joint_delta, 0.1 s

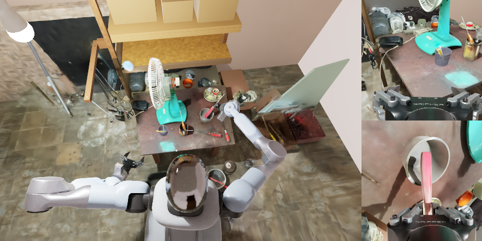R joints 12 47 -49 74 -42 19 -40, 725 -206 120, 60 23 -77, 30 83 48, 17. L joints 45 24 54 -137 -67 -33 -21, 310 325 136, 81 -22 -54, -26 -96 0, 103. Camera -110 8 1353, 49 3 -87, 5 -100 -1

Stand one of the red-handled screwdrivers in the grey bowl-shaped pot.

R484503494509490482508483 L500500500500500500500501
